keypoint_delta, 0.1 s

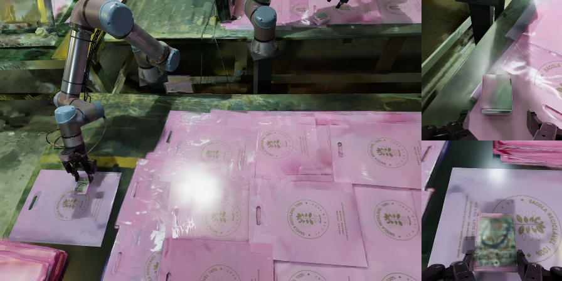R -661 1073 588, -5 88 -48, -100 0 9, 57. L 611 1053 1656, -45 87 -19, -39 0 92, 76. Camera 1147, -9 82 57, 99 11 0

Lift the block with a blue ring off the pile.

R488501493460501504540501496 L495512496501501498496501505
